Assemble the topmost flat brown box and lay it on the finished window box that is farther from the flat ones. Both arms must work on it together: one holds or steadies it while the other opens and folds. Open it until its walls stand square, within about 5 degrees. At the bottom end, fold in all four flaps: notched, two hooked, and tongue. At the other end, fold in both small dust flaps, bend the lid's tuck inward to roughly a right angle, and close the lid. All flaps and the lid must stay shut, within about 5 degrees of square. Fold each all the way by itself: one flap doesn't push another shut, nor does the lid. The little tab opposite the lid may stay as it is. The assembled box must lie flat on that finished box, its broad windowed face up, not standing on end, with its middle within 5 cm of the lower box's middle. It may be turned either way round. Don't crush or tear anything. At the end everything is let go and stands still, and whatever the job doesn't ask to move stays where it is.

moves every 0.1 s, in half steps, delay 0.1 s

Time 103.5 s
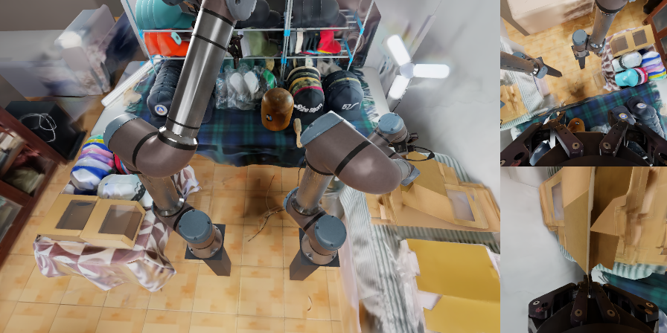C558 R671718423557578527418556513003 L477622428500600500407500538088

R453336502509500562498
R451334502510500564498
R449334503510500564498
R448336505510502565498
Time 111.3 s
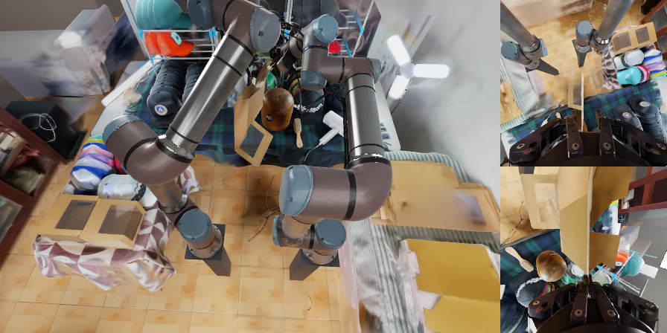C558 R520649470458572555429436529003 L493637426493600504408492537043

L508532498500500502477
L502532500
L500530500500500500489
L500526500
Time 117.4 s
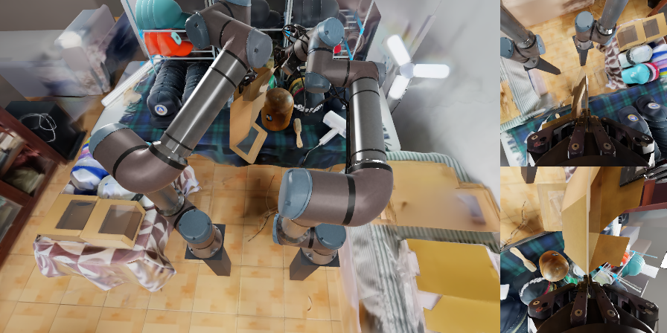C558 R524650467458572555429436529003 L488648430499600502407498538003

R519508477 L479492524495500489498
R516510475 L480490526495502489498
R514510474 L482490527495502489498
R514512474 L485488529495502489498
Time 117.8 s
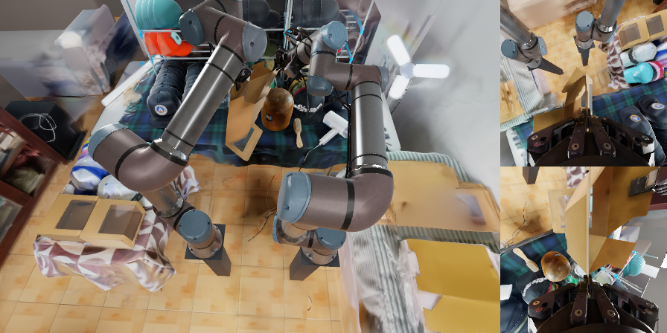C558 R526651464458572555429436529003 L485647433503600500408503538003

R512512472 L485488531495500489498
R509512471 L488488532495500489498
R507512469 L489488532495500489498
R504510476 L494490524498500490498
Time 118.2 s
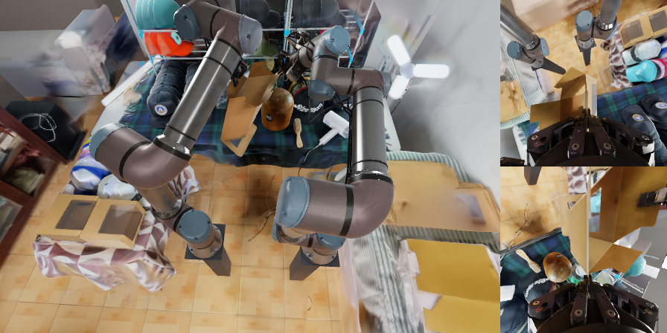C558 R528653461458572555429436529003 L483646437508600498408508538003

R502510477 L496490524498500490498
R501508479 L497492521498500492498
R501508479 L497492521496500493498
R499508480 L499492521496500493498
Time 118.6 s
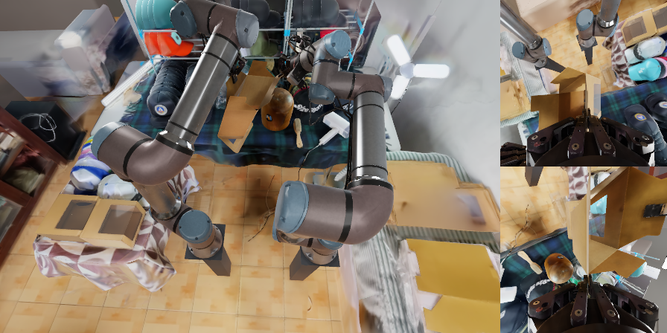C558 R528654458458572555429436530003 L483645439512599497408512538003

R497508480 L499492521496500493498
R498506482 L501492520496500493498
R498506484 L501494518497500495498
R498504484 L502494516497502495498
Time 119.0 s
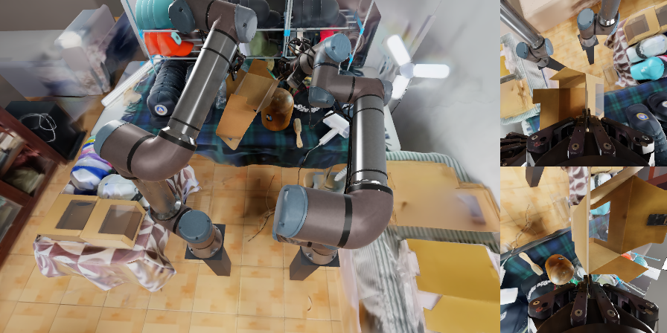C558 R528655456458572555429436530003 L483644442515599496409515538003

R497504486 L502496516
R497504486 L503496514499502494498
R497504488 L503496514
R495504489 L503496512
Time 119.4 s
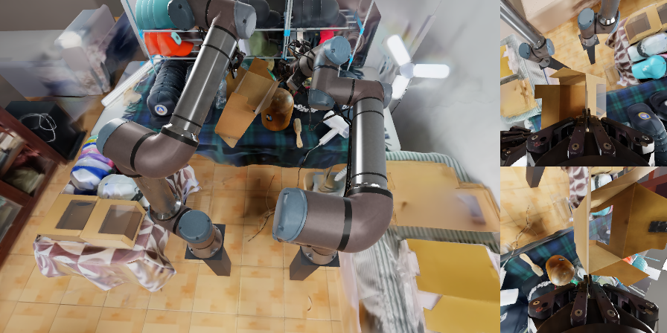C558 R528656455458572555429436530003 L483643443516599495409517538003

R495502489 L503496512499500496498
R496502491 L502498510
R496502491 L502498508
R496502493 L502500508497500497498
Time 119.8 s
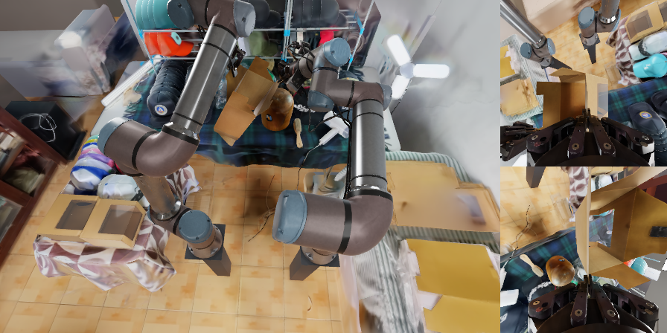C558 R527656454458572555429436529003 L483642444518598495409518538003

R496502493 L504498507
R496500493 L504498507
R496500493 L504498507
R496500493 L504498507497500497498
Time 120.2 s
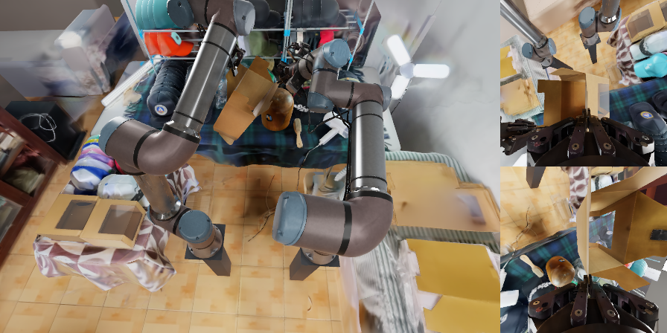C558 R527657453458572555429436529003 L483642445519598494410520538003

R496500491 L504500509
R496502491 L504500509
R496502491 L504500509499500496498
R496500493 L504500507
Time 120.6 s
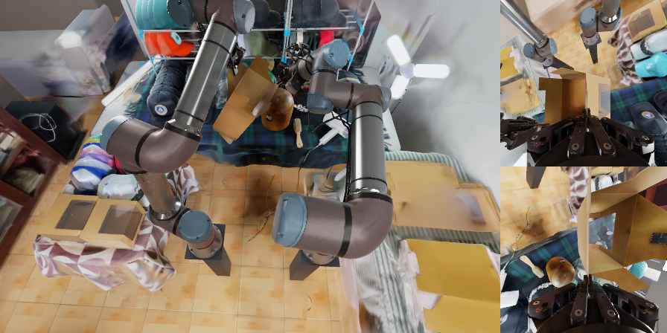C558 R526657452458572555429436529003 L484642446520598493410521538003

R499500494 L503500503
L503500503
hold
hold
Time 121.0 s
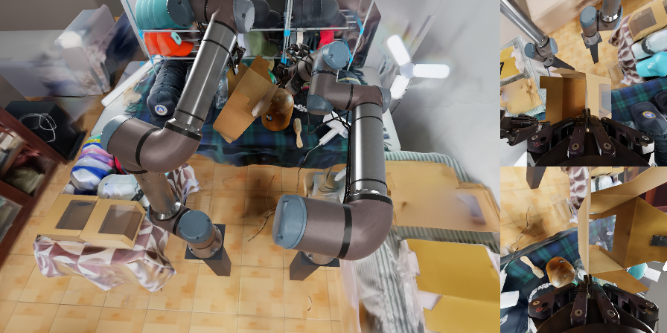C558 R526657451458572555429436529003 L484642446521598493410522538003

hold
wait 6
R499500502500500500516
R499500502500500500516
R499500502500500500516
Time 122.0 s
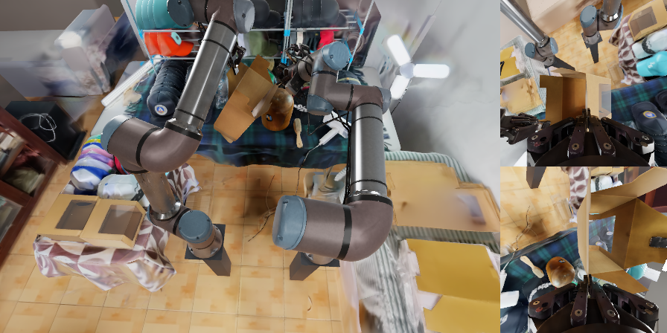C558 R526657451458572556429436529003 L484642447521598493410522538003

R500500502500500500516
R500500500500500500510
hold
hold
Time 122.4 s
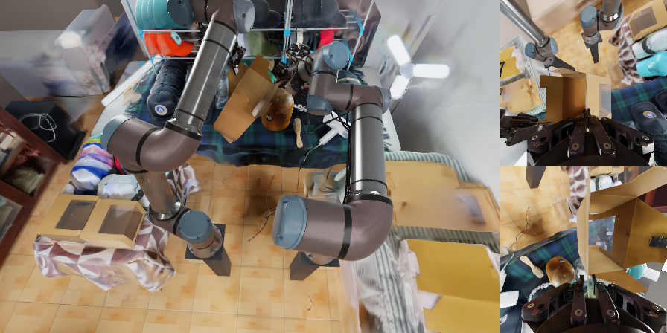C558 R526657451458572556429436529019 L484642447521598493410522538003

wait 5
R500500500500500500518
R500500500500500500518
R500500500500500500518
R500500500500500500518
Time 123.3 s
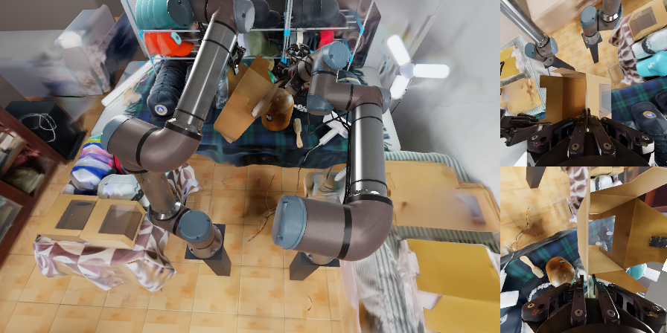C558 R526657451458572556429436529026 L484642447521598493410522538003

R500500500500500500511
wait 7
R473476507
R444450514
R435450519
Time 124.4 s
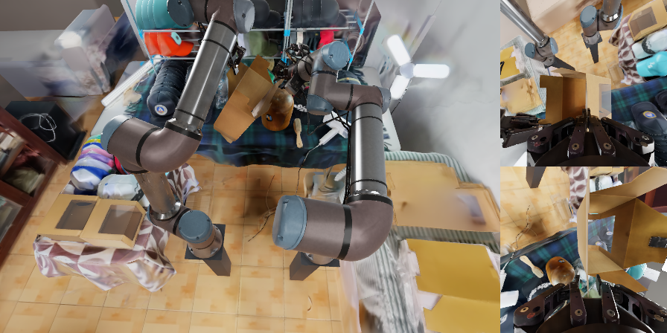C558 R525655452458572556429436529037 L484642447521598493410522538003

R433460521
R439474522
R446484522
R452490521
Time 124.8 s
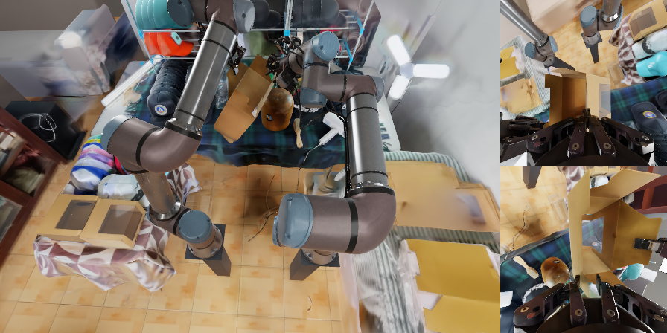C558 R517651454458572556429436529037 L484642447521598493410522538003

R455492520
R459494517
R470496512
R474502511
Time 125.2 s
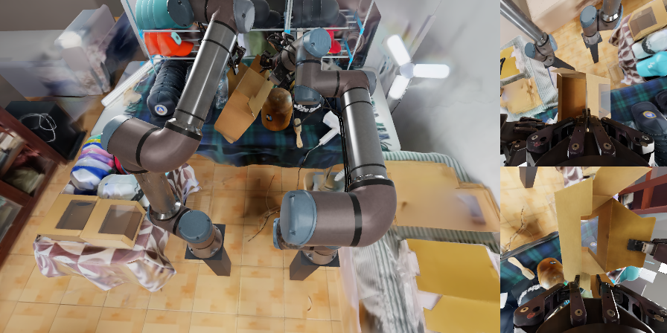C558 R512650456458572556429436529037 L484642447521598493410522538003

R478508510
R478512512
R480514511
R480514511
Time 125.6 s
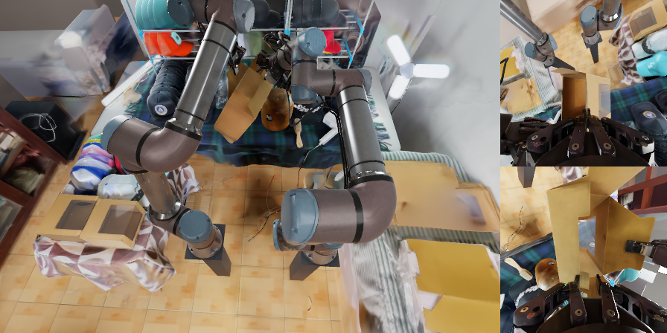C558 R509650457458572556429436529037 L484642447521598493410522538003

R482514509
R484514508
R485514508
R487512505
